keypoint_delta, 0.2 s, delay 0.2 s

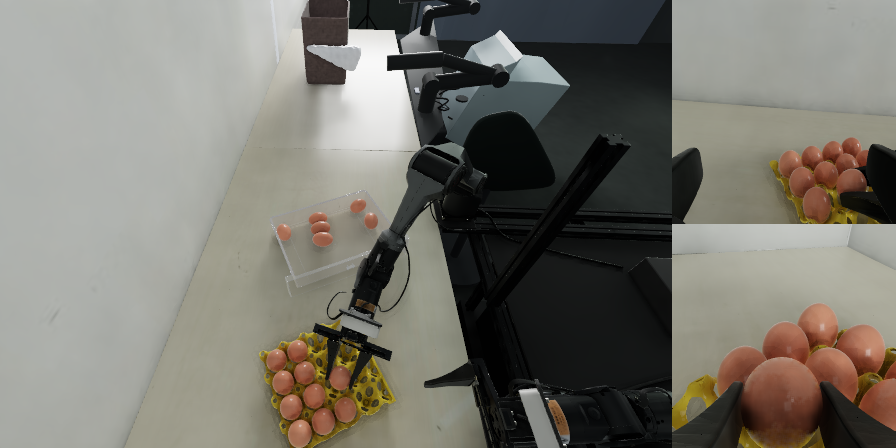R 10 662 188, -34 32 -89, -94 -1 35, 41. L 149 512 83, -99 12 -3, -4 -5 100, 98. Camera 736, 0 75 67, 100 0 0

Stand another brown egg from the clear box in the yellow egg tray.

R495510496495498502507499497 L500500500
